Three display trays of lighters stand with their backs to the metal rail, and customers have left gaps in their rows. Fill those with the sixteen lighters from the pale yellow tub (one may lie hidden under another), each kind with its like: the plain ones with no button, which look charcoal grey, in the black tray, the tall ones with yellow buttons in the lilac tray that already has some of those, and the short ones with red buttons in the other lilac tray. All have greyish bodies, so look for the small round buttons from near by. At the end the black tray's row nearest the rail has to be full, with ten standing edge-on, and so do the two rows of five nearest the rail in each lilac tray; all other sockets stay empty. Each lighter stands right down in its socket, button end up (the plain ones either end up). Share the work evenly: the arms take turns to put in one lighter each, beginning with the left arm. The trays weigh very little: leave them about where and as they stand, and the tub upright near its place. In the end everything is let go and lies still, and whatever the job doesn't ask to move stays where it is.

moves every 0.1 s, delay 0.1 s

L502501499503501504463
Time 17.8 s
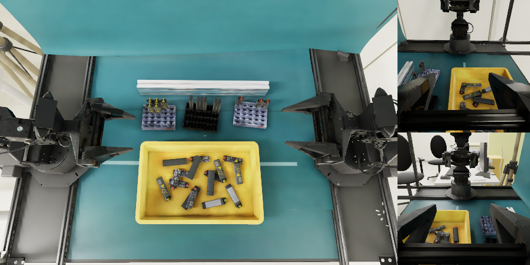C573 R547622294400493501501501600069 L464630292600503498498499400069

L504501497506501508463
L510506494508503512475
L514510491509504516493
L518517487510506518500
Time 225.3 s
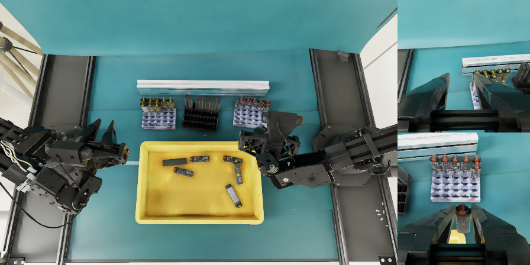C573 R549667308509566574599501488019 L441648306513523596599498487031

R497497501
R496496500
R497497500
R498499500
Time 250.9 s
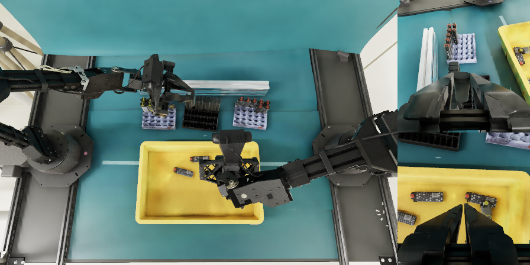C573 R520675287499585553600500503001 L498661330593536493488512401020

R471507508 L499503493
R476506507500502502500 L499503493
R480505506 L499501493
R483505506 L500501495
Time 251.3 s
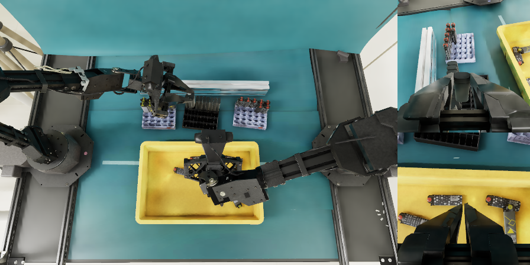C573 R510680289499585553600500502001 L497662329593536492488511401020

R485503506 L500500498
R487501505
R488500505
R490499505
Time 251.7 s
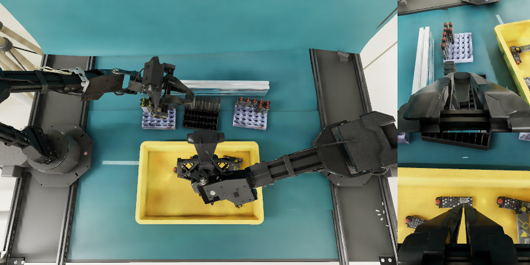C573 R506683289499585553600500501001 L497662328593536492487511402020

R490499505
R490498505
R491498505
R493495505
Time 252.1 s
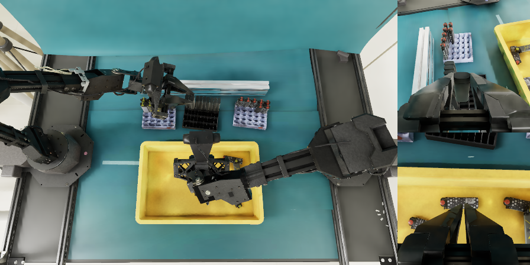C573 R504684289499585553600500501001 L497662328593536492487511402020

R495495504
R496494504
R497494504
R497493504
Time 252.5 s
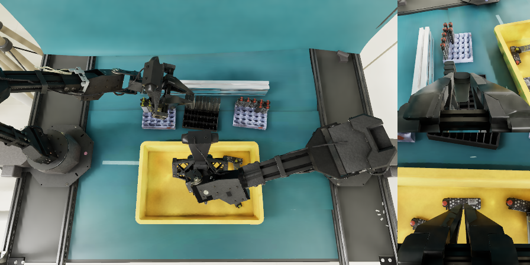C573 R503685290499585553600500501001 L497662328593536492487511402020

R497493504
R498495503
R498495502
R499496501
R499496500
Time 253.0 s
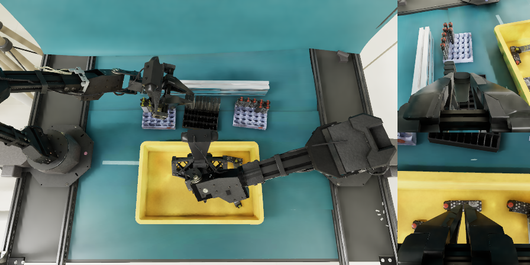C573 R503684291499585553600500501001 L497662328593536492487511402020

R499496499
R499496499
R499496499
R499497499
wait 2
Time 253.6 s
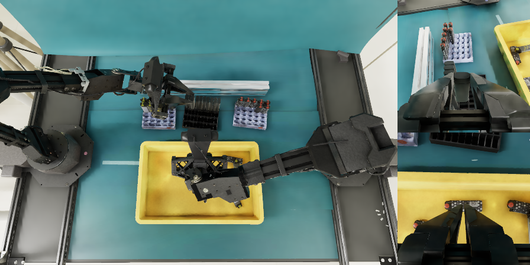C573 R502684291499585553600501501001 L497662328593536492487511402020

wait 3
R501508502 L500501504503500500490
R501515504 L500503509506500499490
R502514504 L501505513507499499490
R504512505 L501507515506499500490
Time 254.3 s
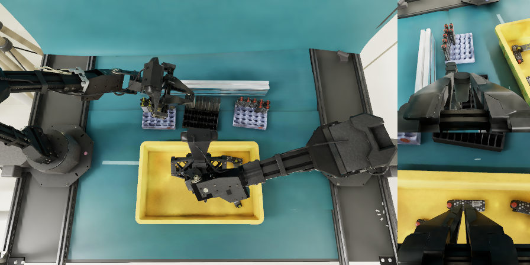C573 R501684291496585553600503502001 L498662329593536492486516402020

R505522507 L501512517503498500490
R505533510501501497500 L501514518
R504538510 L501517516
R504537509 L501519513
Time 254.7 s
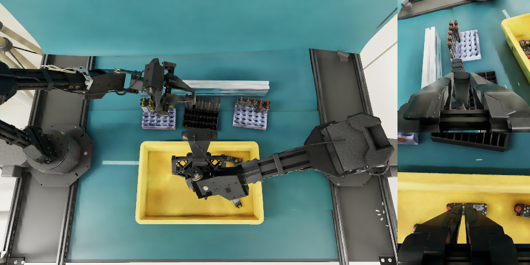C573 R501690293496585553600503502001 L498666332593535494486520403020

R505532507 L501518510
R505523505 L500518508
R505516503 L499518507
R505511503 L499517507
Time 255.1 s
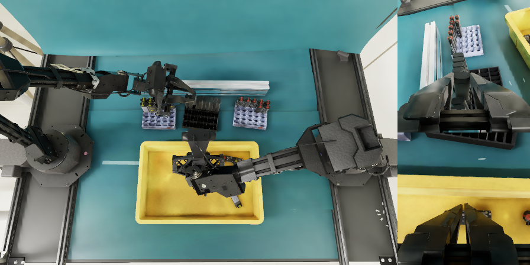C573 R501696294496585553600503502001 L499670333594535494486520403020

R506511502 L498515506
R504508501 L497515505
R502505501 L497515504
R501502501 L496516504
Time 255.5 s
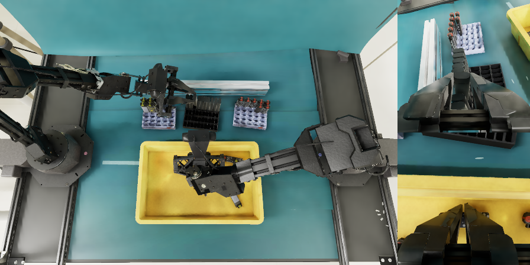C573 R502698294498585553600501502001 L499673334594534494487520403020

L496515504
L496512504
L496510504
L496508504
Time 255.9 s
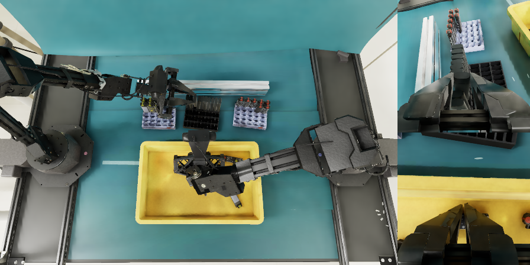C573 R502699295498585553600501502001 L499675334594534494487520403020

L496508504
L496508504
L496508504
L497506503
L498503502
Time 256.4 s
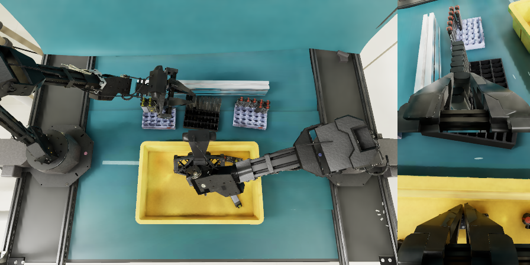C573 R502699295498585553600501502001 L498676334593535495487520403020

hold
hold
hold
R503499492 L501503500500501501490
R508500485 L503505500
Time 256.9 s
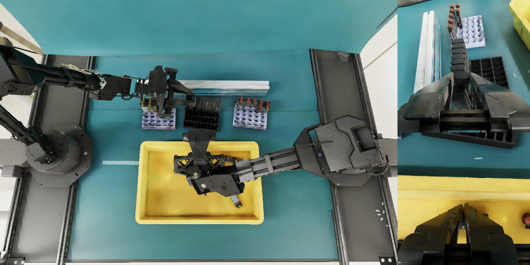C573 R503699295499585553600501501001 L498677334593536495487520403020

R511499479 L503505500
R512499473 L502505501
R514499470 L502503499
R514498469 L501502498
